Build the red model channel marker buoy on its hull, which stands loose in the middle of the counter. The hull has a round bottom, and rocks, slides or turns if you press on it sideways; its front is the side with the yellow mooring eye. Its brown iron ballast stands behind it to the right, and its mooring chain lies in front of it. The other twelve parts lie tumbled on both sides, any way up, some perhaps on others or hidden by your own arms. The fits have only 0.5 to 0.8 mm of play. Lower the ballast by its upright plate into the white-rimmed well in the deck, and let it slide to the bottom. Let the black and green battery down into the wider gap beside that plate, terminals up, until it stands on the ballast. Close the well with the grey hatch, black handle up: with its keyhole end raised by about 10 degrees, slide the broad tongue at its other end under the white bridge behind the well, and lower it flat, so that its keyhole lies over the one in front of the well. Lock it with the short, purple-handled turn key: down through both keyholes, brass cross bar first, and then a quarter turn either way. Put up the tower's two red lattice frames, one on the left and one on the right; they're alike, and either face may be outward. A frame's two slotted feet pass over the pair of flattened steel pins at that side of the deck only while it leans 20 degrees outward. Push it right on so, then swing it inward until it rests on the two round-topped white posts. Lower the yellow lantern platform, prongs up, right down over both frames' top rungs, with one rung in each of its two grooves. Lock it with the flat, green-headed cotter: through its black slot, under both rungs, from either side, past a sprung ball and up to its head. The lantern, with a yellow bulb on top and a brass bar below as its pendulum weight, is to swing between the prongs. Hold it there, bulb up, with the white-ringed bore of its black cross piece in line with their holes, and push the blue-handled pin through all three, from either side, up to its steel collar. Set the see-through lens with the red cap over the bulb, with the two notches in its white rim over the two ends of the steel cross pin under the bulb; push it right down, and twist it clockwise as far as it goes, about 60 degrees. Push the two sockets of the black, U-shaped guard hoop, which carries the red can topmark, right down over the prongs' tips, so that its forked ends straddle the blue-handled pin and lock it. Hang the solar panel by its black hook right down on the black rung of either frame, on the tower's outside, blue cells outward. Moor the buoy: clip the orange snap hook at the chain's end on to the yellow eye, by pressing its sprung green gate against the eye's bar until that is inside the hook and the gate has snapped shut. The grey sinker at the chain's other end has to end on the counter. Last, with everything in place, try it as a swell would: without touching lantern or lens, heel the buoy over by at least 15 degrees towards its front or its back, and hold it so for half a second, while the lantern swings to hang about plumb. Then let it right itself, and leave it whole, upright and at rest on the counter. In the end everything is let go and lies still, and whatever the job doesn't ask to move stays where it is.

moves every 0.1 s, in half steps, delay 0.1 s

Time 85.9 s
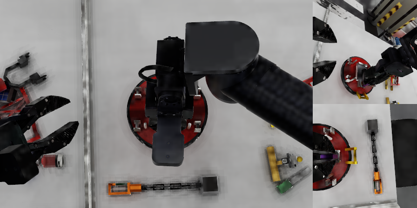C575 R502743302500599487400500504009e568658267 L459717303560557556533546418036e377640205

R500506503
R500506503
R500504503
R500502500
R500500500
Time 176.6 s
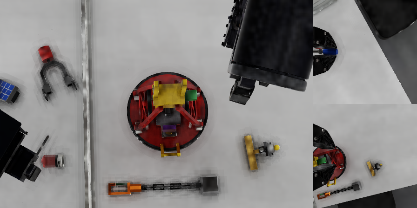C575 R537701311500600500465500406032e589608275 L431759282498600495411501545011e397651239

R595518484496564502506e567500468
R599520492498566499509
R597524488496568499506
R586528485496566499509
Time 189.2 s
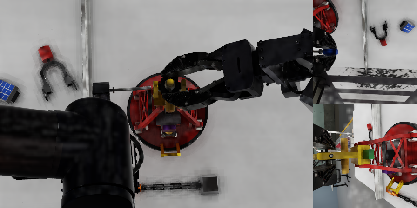C575 R500708312413548494505497400030e608637260 L474709312492570571495429570011e422617267

L510500500
L510500500
L510500500
L508502499
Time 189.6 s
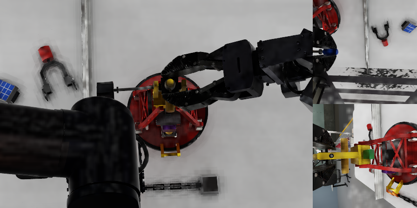C575 R500708312413548494505497400030e608637260 L476709312492570571495429570011e424617267

L510502500
L513502500
L516500499
L516500499
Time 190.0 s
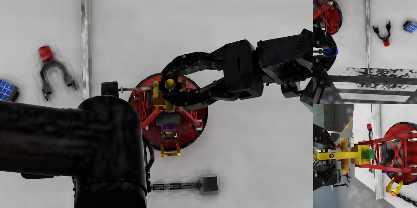C575 R500708312413548494505497400030e608637260 L478709312492570571495429570011e426617268

L513500500
L513500500
L514500501e507514500
L514500501e506514502
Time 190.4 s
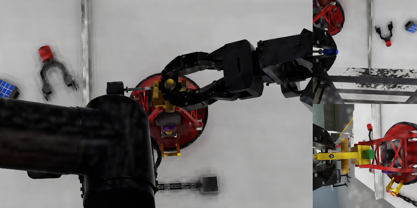C575 R500708312413548494505497400030e608637260 L480709312491570571496429570011e428618269

L517502501
L517500501
L513500500
L517500501
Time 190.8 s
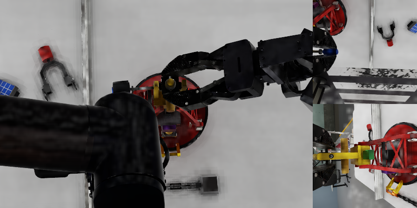C575 R501708312413548495504497400030e608637260 L482709313491570571496429570011e430619269

L523500500
L500500500500500500490
L500500500
hold
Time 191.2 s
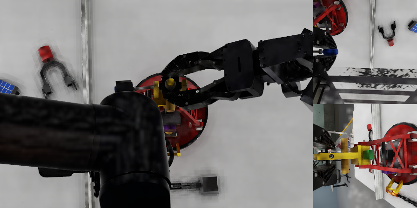C575 R501708312413548495505497400030e608637260 L483709313491570571496429570011e431619269

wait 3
L498500499
L495498496502500501490
L498498496
L504500498
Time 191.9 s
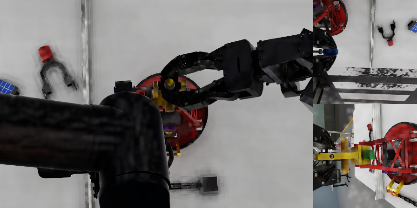C575 R500708312413548494505497400030e608637260 L483709312490570571496428570011e431620269

L508502499
L510500500
L513500500
L518500499
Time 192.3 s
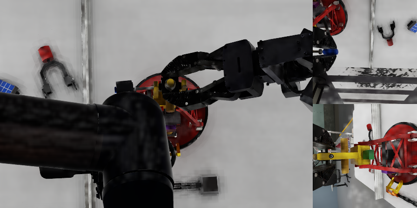C575 R501708312413548494505497400030e608637260 L483709313489570571496429570011e432620270

L518500499
L521500499
L524500498
L522498497
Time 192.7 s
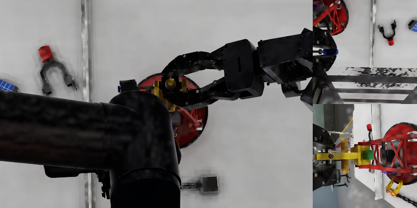C575 R501708312413548495505497400030e608637260 L485709313489570571496428570011e434620270

L521498499
L524498498
L525498497
L521500499
